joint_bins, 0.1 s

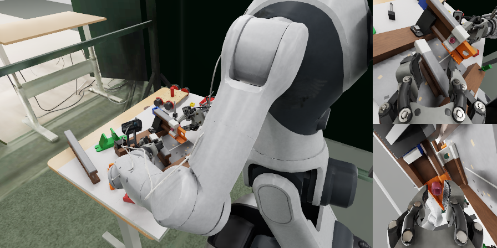R joints -32 -52 -26 -84 88 -38 13, 353 8 90, 48 87 -14, -48 12 -87, 27. L joints 80 -45 -55 -83 41 -44 -2, 363 151 103, 37 -87 -31, -78 -48 41, 45. Camera -114 660 698, 44 -67 -60, -83 -55 0

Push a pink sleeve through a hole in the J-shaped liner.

128 131 127 125 127 127 129 70 128 128 128 128 128 128 128 96
